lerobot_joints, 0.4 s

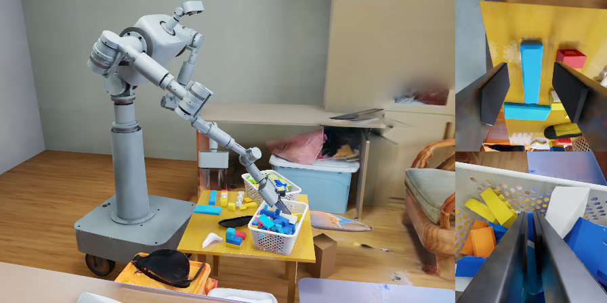R joints 9 97 -15 -20 38 24 62, 703 -163 114, 63 6 -77, 16 -98 6, 5. L joints -114 -98 133 -94 14 74 -148, 244 105 71, 5 -19 -98, 95 30 -1, 50. Camera 1004 -1737 983, -32 88 -34, 94 34 0
{"right_j1.pos": 9.3, "right_j2.pos": 97.1, "right_j3.pos": -14.8, "right_j4.pos": -20.1, "right_j5.pos": 37.6, "right_j6.pos": 24.4, "right_j7.pos": 61.8, "right_grip.pos": 6, "left_j1.pos": -114.4, "left_j2.pos": -98.2, "left_j3.pos": 133.3, "left_j4.pos": -94.4, "left_j5.pos": 14.1, "left_j6.pos": 74.4, "left_j7.pos": -148.2, "left_grip.pos": 57}

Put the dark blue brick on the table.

{"right_j1.pos": 8.5, "right_j2.pos": 98.3, "right_j3.pos": -14.1, "right_j4.pos": -17.2, "right_j5.pos": 38.3, "right_j6.pos": 23.4, "right_j7.pos": 60.1, "right_grip.pos": 5, "left_j1.pos": -114.4, "left_j2.pos": -98.1, "left_j3.pos": 133.3, "left_j4.pos": -94.4, "left_j5.pos": 14.1, "left_j6.pos": 74.4, "left_j7.pos": -148.2, "left_grip.pos": 57}
